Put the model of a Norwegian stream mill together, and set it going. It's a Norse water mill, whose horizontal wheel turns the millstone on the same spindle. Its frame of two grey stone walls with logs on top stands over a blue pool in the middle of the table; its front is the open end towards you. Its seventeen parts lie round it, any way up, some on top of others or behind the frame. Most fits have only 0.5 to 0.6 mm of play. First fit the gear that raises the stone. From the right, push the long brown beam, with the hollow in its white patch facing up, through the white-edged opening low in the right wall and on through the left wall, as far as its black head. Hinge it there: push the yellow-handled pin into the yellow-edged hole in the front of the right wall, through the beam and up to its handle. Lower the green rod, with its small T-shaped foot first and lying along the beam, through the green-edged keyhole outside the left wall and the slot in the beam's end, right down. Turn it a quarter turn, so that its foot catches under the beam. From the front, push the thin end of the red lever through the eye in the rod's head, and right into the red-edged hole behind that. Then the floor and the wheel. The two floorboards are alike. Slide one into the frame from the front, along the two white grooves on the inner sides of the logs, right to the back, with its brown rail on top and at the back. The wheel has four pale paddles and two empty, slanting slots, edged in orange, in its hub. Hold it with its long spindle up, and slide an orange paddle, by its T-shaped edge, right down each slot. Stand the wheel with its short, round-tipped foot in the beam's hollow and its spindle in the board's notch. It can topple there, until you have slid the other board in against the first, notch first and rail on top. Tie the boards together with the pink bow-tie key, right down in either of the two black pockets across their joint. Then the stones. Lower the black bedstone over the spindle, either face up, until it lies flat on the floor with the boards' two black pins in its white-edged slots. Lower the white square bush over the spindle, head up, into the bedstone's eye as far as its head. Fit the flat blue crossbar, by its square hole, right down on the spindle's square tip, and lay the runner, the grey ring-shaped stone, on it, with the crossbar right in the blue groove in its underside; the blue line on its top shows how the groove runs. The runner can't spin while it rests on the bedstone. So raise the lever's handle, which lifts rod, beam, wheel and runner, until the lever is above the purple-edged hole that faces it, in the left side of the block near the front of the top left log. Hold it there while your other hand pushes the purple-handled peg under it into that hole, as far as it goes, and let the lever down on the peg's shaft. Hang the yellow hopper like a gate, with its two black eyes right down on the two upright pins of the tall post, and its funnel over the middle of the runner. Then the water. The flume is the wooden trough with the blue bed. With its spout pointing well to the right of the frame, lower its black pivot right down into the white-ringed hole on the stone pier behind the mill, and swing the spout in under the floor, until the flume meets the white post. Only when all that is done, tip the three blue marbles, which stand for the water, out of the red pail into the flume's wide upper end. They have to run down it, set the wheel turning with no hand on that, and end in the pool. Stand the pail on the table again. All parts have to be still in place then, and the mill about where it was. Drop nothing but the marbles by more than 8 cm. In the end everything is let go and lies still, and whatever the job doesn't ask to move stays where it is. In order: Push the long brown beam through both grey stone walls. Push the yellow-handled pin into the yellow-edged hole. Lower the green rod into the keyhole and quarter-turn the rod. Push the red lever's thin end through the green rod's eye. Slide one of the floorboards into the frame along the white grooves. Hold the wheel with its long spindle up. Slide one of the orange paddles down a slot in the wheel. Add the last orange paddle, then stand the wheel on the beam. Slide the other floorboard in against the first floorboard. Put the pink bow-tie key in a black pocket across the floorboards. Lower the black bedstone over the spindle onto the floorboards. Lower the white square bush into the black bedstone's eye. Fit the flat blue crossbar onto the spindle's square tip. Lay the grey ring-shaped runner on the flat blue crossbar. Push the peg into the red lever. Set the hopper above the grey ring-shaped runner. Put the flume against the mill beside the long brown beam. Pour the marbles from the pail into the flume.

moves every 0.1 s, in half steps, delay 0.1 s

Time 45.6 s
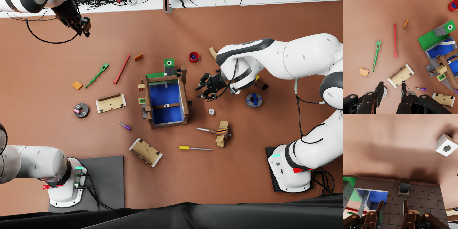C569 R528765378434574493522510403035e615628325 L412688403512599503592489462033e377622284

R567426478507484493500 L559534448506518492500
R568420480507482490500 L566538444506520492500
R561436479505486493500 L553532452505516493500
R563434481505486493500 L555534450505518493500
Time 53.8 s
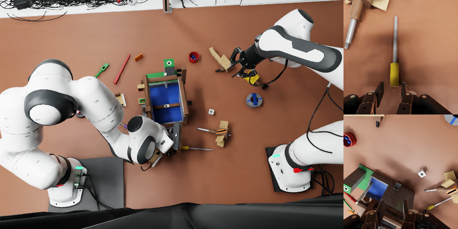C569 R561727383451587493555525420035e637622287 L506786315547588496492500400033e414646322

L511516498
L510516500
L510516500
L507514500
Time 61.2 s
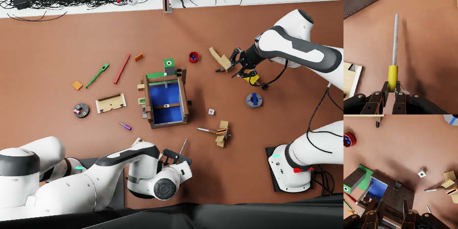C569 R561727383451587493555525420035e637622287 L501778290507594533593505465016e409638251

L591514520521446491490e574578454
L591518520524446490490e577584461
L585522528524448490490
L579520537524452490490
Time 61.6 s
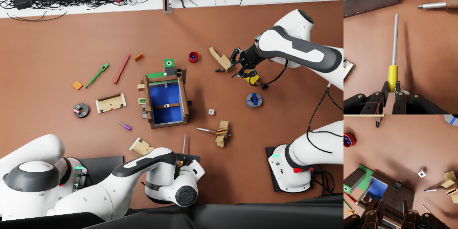C569 R561727383451587493555525420035e637622287 L510780292498591541600505492016e417647246

L566514532520464489490
L552516527516474492490
L537516524512480494490
L529514521509484494490
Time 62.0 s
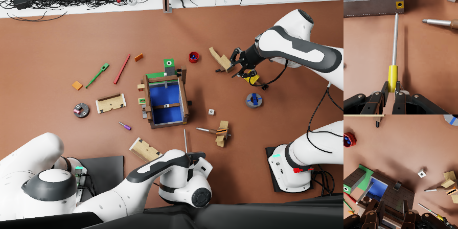C569 R561727383451587493555525420035e637622287 L515782297492588547599503511016e424655243

L527510517507490493490
L525508513505494493490
L524506512505496493490e514512508
L524506512503498495490
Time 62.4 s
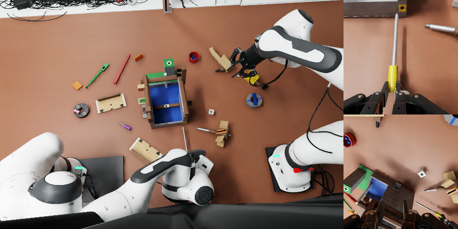C569 R561727383451587493555525420035e637622287 L516784300490587549599503516016e427658243

L522506513503498495490
L524504515505500493490
L525500510505500493490
L527498504505502493490
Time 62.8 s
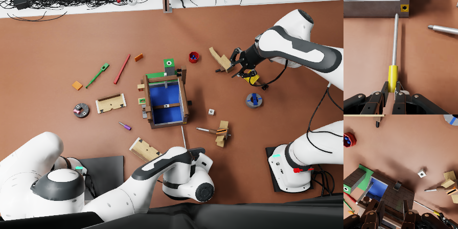C569 R561727383451587493555525420035e637622287 L515786302489587548598503518016e428658244

L528498502505502493490
L529498501505504493490
L529498501505504493490
L525498503505502493490
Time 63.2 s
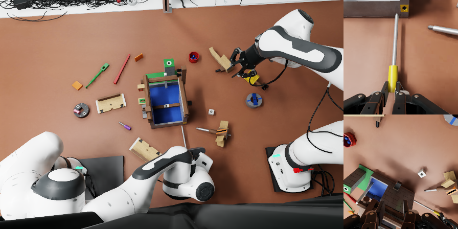C569 R561727383451587493555525420035e637622287 L516786302489587548598503517016e428658244

L519500504505502493490
L512502504
L506502502
hold
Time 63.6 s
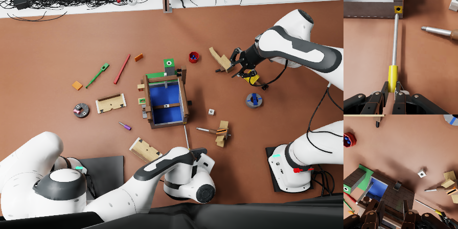C569 R561727383451587493555525420035e637622287 L518785303492586550599500517016e429659244

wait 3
L498498503
L497498508
L496498512
L494496515
L494498513
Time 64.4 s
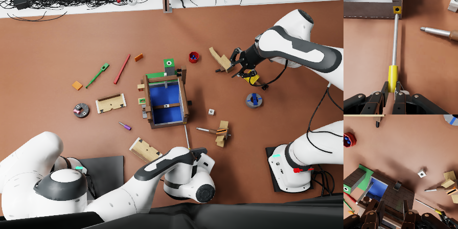C569 R561727383451587493555525420035e637622287 L519786303492586550599499517016e429660244

L493498510
L494498505
L492498504
L493498503
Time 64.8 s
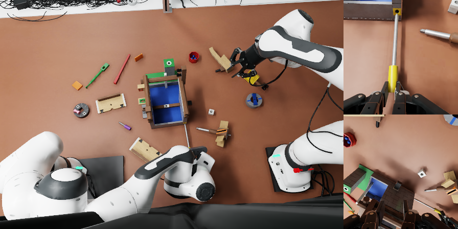C569 R561727383451587493555525420035e637622287 L519786305492586550599499517016e429660245

L493498503
L493498503
L493498503
L494496501
L497496498
L498496496
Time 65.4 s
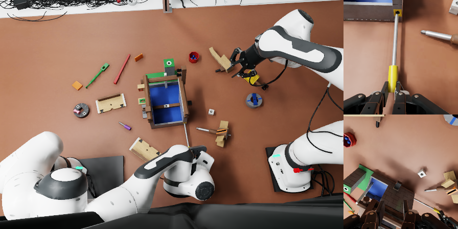C569 R561727383451587493555525420035e637622287 L518786306492586551599499517016e429659245

L499496494
L496496495
L498498496
hold
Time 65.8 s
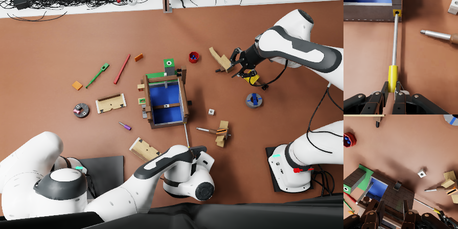C569 R561727383451587493555525420035e637622287 L518785305492586551599499516016e429659245

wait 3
L499500502
L498500506
L499500509
L499500509
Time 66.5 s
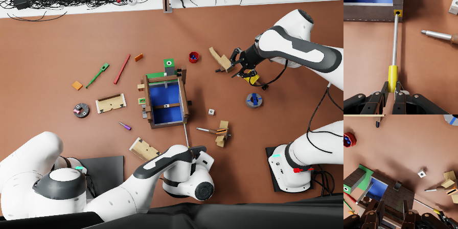C569 R561727383451587493555525420035e637622287 L518785305492586550599499516016e429659245

L500502510
L499502512
L500502514
L498502516
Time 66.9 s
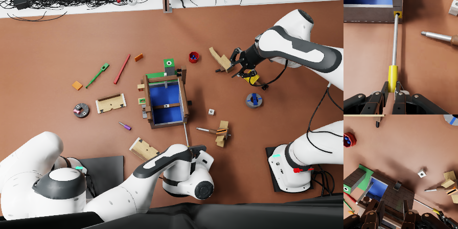C569 R561727383451587493555525420035e637622287 L518785306492586551599499516016e429659245

L498502516
L497504515
L497504515
L495504514
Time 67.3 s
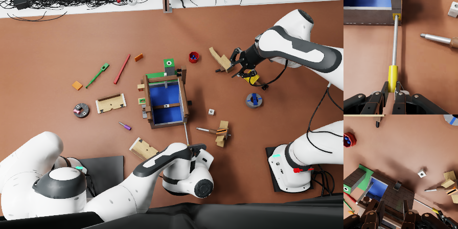C569 R561727383451587493555525420035e637622287 L518785308493586551599499516016e429659245

L496504512
L496504509
L497504505
L497504505
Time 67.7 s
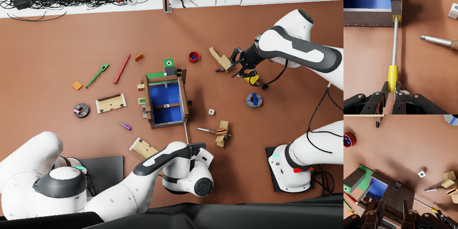C569 R561727383451587493555525420035e637622287 L518785309493586551599499516016e429659246

L498504503
L498504503
L498504503
L498504503
L497504500
L497504498
L498504496
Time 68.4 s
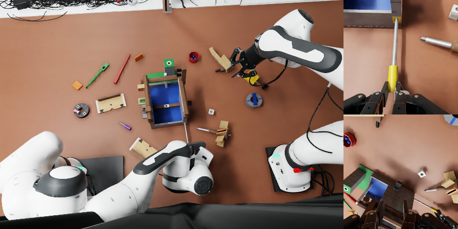C569 R561727383451587493555525420035e637622287 L518785310492586551599499516016e430659246

L498502496
L498502496
L497502500
L497502505
L495502511
L496500517
L494500523
L493500527
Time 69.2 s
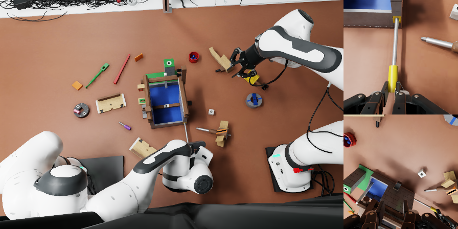C569 R561727383451587493555525420035e637622287 L517785311492586550599499516016e430659247

L493498527
L493498527
L493496527
L494496530
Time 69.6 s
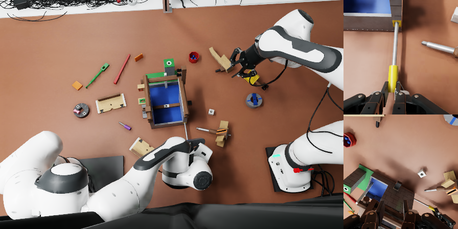C569 R561727383451587493555525420035e637622287 L517786313492586550599499516016e430658248

L493496534
L492498539
L490498545
L489498551
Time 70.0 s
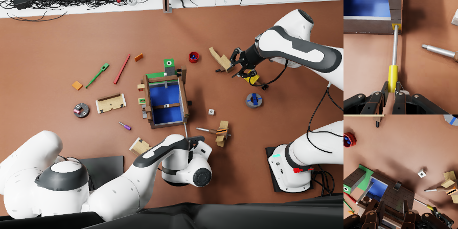C569 R561727383451587493555525420035e637622287 L517786316493587549599499517016e431658249

L488498555
L487498560
L488498562505502503490
L488500562505502503490
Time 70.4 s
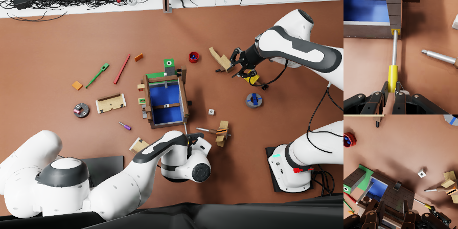C569 R561727383451587493555525420035e637622287 L516785319493587548599499516016e431657251

L486500561505502503490
L487500560506500502490
L488500555506500502490
L488500552508500503490
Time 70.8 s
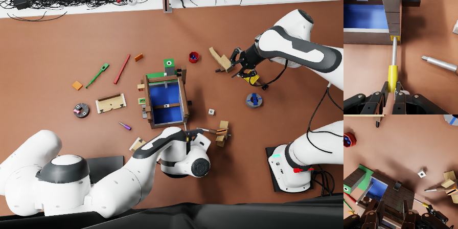C569 R561727383451587493555525420035e637622287 L516785323493588548599499516016e432657253

L489500551508500503490
L489500551508500503490
L488500552508500503490
L488500555508500503490
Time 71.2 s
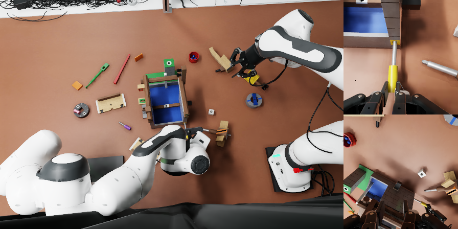C569 R561727383451587493555525420035e637622287 L516785325493588548599499516016e432657254

L489500551508500503490
L489502546508500503490
L490502539508500503490
L493502531508502503490
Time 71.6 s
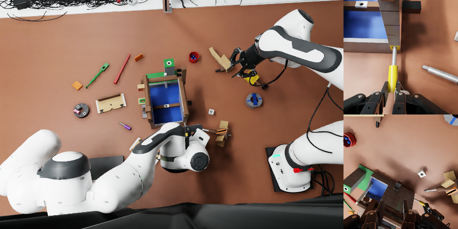C569 R561727383451587493555525420035e637622287 L515785328493587548599499516016e433657255

L492502526506502502490
L493502524506502502490
L493502524506500502490
L492502521505500503490
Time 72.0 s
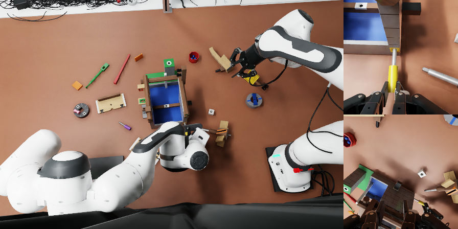C569 R561727383451587493555525420035e637622287 L515785329493587548599499516016e433657255

L492502521507500505490
L495502518505500503490
L496502509
L495502507
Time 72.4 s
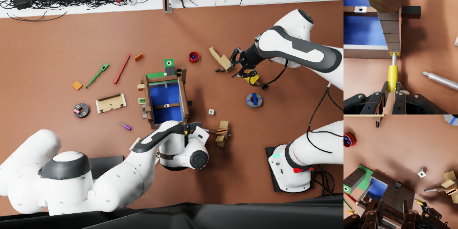C569 R561727383451587493555525420035e637622287 L515785330493587549599499516016e433657255

L495502507
L495502507
L497502505
L497502505
L497502505
L497502505
L497502505
L498502503
L496502502
L496502502
L496502502
L496502502
L497502500
L497502500
L497502500
hold
L497502505
L496502509
L495502514
L495502518
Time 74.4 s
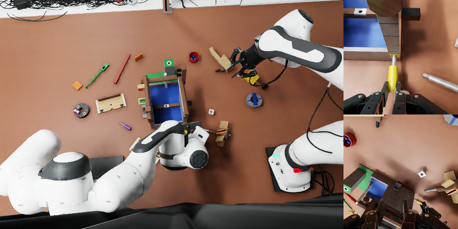C569 R561727383451587493555525420035e637622287 L515785332493586550599499516016e433658255

L495502518
L493502520
L495502521
L495502521
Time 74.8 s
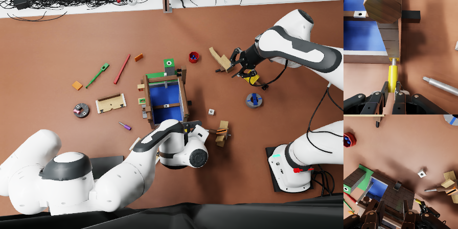C569 R561727383451587493555525420035e637622287 L514785333493586551599499516016e434658255

L493502520
L496502512
L495504507
L496504502
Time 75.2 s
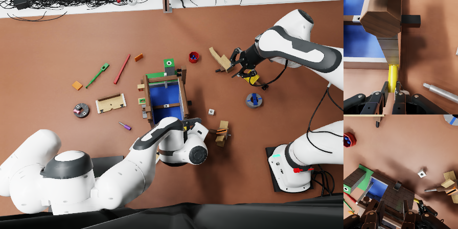C569 R561727383451587493555525420035e637622287 L514785336492586551599499516016e434658256

L497504498
L498502499
L498502499
L498502499
L498502499
L498502499
L498502499
L498502499
L498502499
L498502499
hold
L499500502
L499500502499500502514
L499500502499500502511
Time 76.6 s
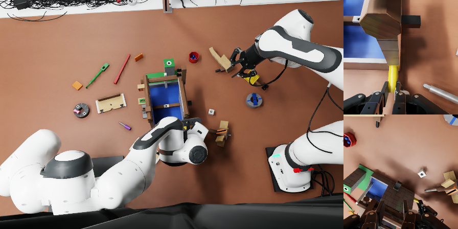C569 R561727383451587493555525420035e637622287 L514785336492586551599499516016e435659256

L499500502499500502511
L505498496
L511494488
L511494488
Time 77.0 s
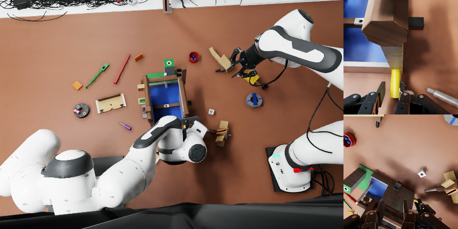C569 R561727383451587493555525420035e637622287 L512786338491586551599501516028e435659256

L511494488
L511494488
L511494488
L511494488
L509494491
L508476486
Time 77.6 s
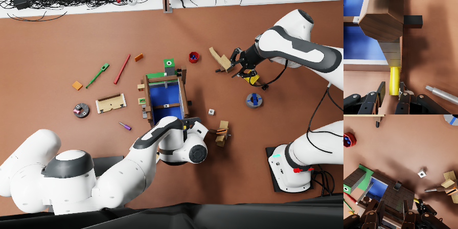C569 R561727383451587493555525420035e637622287 L513786337491586551599501516028e435659256

L505460479
L506442470
L505428465
L500410458497502498515
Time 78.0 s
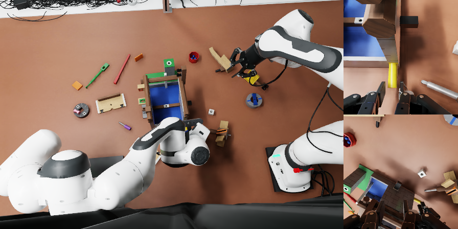C569 R561727383451587493555525420035e637622287 L515781334492586551599501515028e432656256

L495396455493504500515
L477376457490506500512
L459364461486510502500
L431362476482512505500
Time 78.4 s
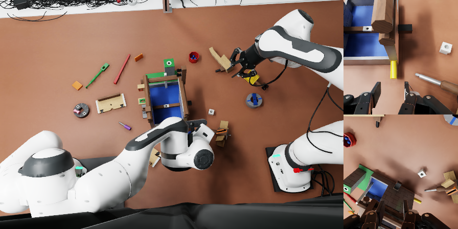C569 R561727383451587493555525420035e637622287 L516765328492586550599502512043e424647256

L408370489479514505500
L385388507477516505500e335376668
L372408515475516504500e316392730
L379438515472514502500
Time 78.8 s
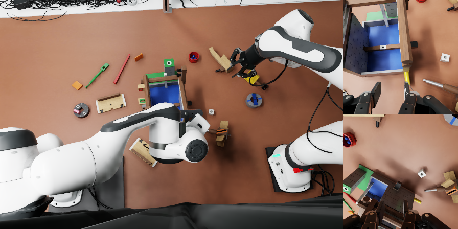C569 R561727383451587493555525420035e637622287 L506743332491586550600508505043e407633267

L397454508469512495500
L412460504470510491500e336482698
L433476494477508491500e371498644
L436486497479508492500
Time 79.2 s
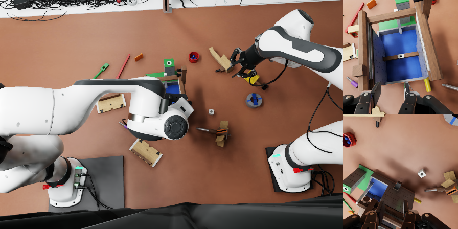C569 R561727383451587493555525420035e637622287 L490733339491590543599511499043e387625293

L433490504483508496500
L427490517485510497500
L443494511487510498500
L440496516487510498500
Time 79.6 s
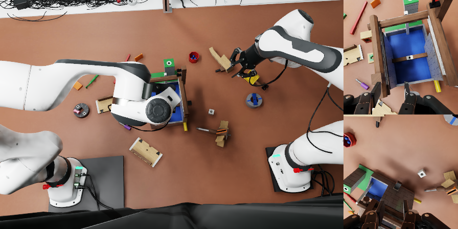C569 R561727383451587493555525420035e637622287 L480730344492592538599510496043e373626307

L436500521487512498500
L430500529487514498500
L443504518488512499500e423522526
L443506518487512498500e425524520
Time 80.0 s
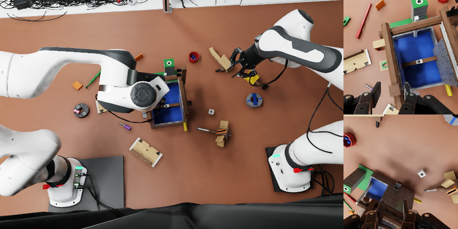C569 R561727383451587493555525420035e637622287 L471728351493594534599511492043e361629313

L441508525488514499500
L435510533490516500500
L449510523490514500500
L449514523488512499500
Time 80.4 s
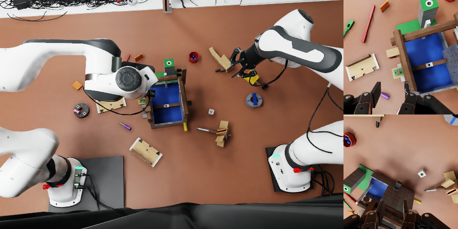C569 R561727383451587493555525420035e637622287 L461727359493595531599511488043e350632315

L447518526488514499500
L440522536488514499500
L453522525488512499500e452522503
L453524528488514499500e453522501
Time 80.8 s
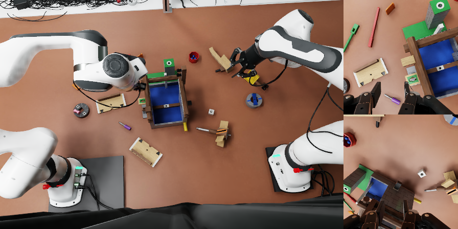C569 R561727383451587493555525420035e637622287 L451727367494596528598511483043e342636316

L453528533488514499500
L448530539488516499500
L460528528490514498500
L462530530490514498500
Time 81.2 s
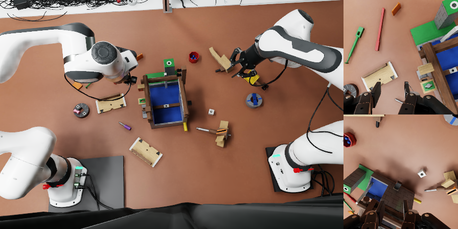C569 R561727383451587493555525420035e637622287 L442729375493597525597512479043e336639315

L461532534490514498500
L456536542490514498500
L467532533491512496500e482514502
L470532540489512495500e486512502
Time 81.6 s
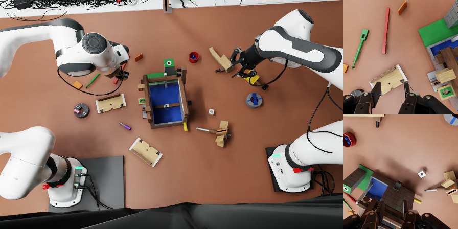C569 R561727383451587493555525420035e637622287 L433732382493597521596512474043e331642315

L471532548490514493500
L468536559492516494500
L481530548493512493500
L481534548493512493500
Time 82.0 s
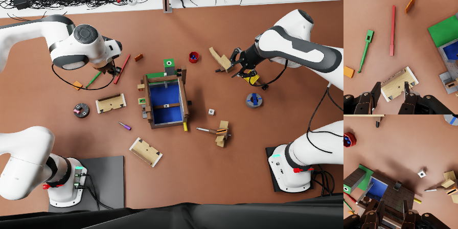C569 R561727383451587493555525420035e637622287 L424736389493598517595512470043e328644315

L480538552493514493500
L475542560492516494500
L486536551493512493500e504510522
L490540552493512493500e506512529
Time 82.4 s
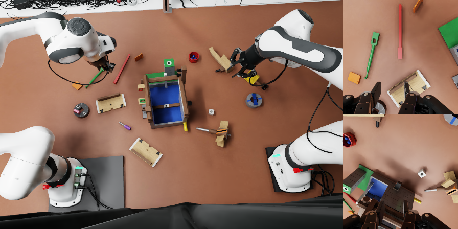C569 R561727383451587493555525420035e637622287 L416741397493599514593511465043e326646317

L491544557493514493500
L487550564493516493500
L495542555496512492500
L495546555496512492500
